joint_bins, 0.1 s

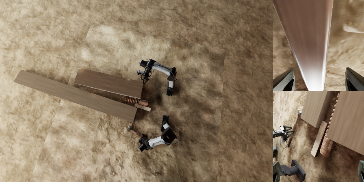R joints -14 109 107 -88 -55 -24, 379 -184 268, 21 80 -57, 27 -60 -75, 98. L joints 48 101 57 -34 18 -117, 264 443 37, 35 -7 -93, 28 96 3, 64. Camera 379 164 1339, 4 -20 -98, -98 -21 0

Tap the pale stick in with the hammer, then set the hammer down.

128 128 128 128 128 128 255 128 127 126 130 128 128 169
